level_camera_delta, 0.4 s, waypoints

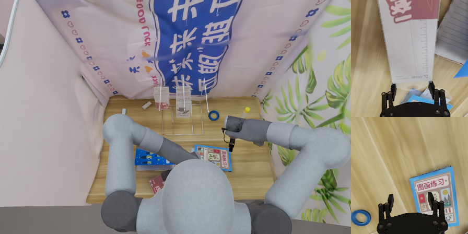R 306 1091 309, 20 98 -6, -31 0 -95, 71. L 63 1167 181, 2 100 1, -44 0 90, 68. Camera 1211, -1 92 39, 100 1 0

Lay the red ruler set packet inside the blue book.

R500500500500500500500 L497507503500500500486
